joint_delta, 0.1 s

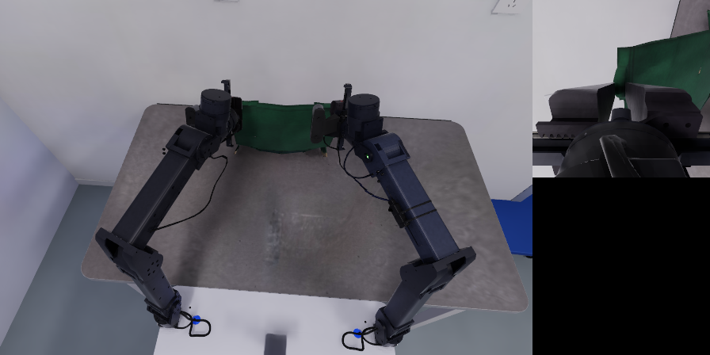R joints 25 99 113 -34 10 -84, 481 -111 393, 89 26 -37, -38 -4 -93, 11. L joints -25 95 107 -34 -12 -98, 472 141 393, 91 -18 -38, -39 0 -92, 12. Camera -138 25 972, 55 4 -83, 8 -100 1

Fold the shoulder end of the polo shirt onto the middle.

R538415388362504588489 L457420398354490405488
